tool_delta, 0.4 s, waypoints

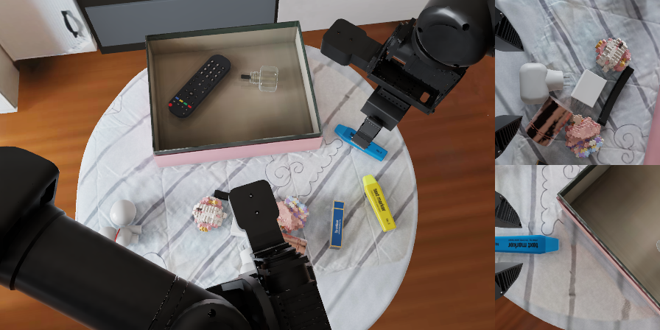R 201 704 357, -7 100 5, 58 0 81, 39. L 24 690 109, -8 97 24, 95 0 32, 72. Camera 754, 0 92 39, 100 0 0

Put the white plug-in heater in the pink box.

R501500482500500500499 L501500500500501500501
